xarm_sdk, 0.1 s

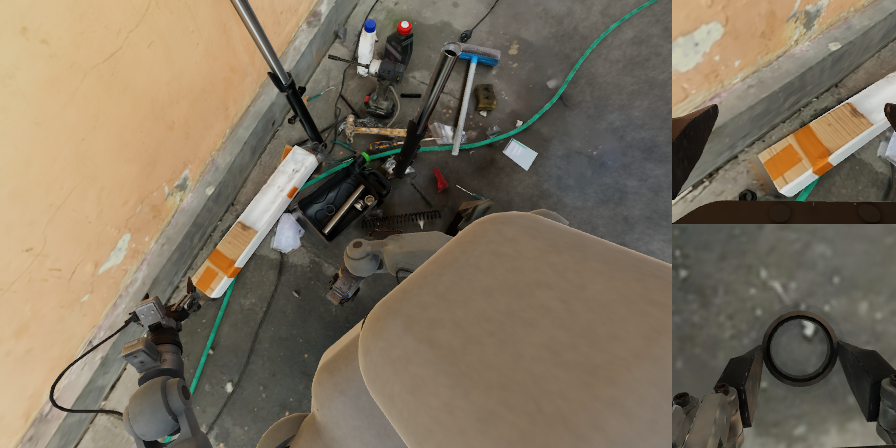R 170 14 15, -9 33 -94, 97 25 0, 50. L 425 328 378, 79 -23 -57, -27 -96 1, 101. Camera 121 65 1198, 20 -16 -96, -62 -78 0
right.set_servo_cartesian([169.5, 14.3, 14.8, -180.0, -20.0, 104.7])
right.set_gripper_position(416)
left.set_servo_cartesian([425.0, 328.4, 378.0, 178.8, -55.0, -14.8])
left.set_gripper_position(850)

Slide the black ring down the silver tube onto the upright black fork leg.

right.set_servo_cartesian([172.3, 10.8, 28.2, -179.9, -20.0, 104.7])
right.set_gripper_position(328)
